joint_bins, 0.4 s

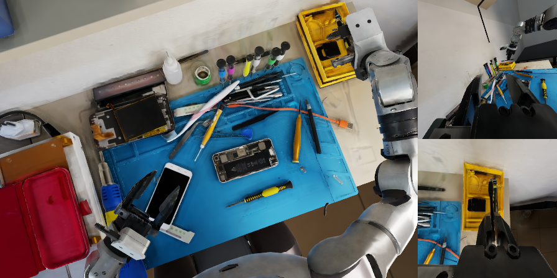R joints -38 -60 7 25 35 64 17, 337 -366 76, 54 -14 -83, 1 -99 17, 5. L joints 15 41 -15 -24 -15 -31 -25, 201 49 163, 55 -82 15, -75 -56 -35, 41. Camera 131 -5 867, 16 -6 -99, -32 -95 0

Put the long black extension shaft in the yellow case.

114 135 135 143 121 126 127 0 128 128 128 128 128 128 128 124
